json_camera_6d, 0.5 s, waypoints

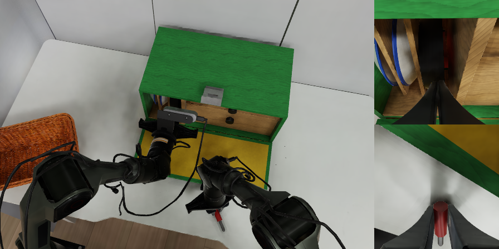R 81 244 962, 8 60 79, 94 -32 15, 14. L -39 -36 968, 19 -65 74, 98 19 -8, 0. Camera 990, 0 -42 -91
{"right": {"position": [0.081, 0.244, 0.962], "rotation": [-0.342, -0.733, 0.589, 0.936, -0.318, 0.148], "gripper": 0.014}, "left": {"position": [-0.039, -0.036, 0.968], "rotation": [0.085, -0.741, -0.666, 0.979, 0.187, -0.083], "gripper": 0.000}}

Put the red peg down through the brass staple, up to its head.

{"right": {"position": [0.087, 0.219, 0.931], "rotation": [-0.345, -0.782, 0.519, 0.938, -0.300, 0.170], "gripper": 0.000}, "left": {"position": [-0.042, -0.010, 0.957], "rotation": [0.085, -0.739, -0.668, 0.979, 0.185, -0.080], "gripper": 0.000}}
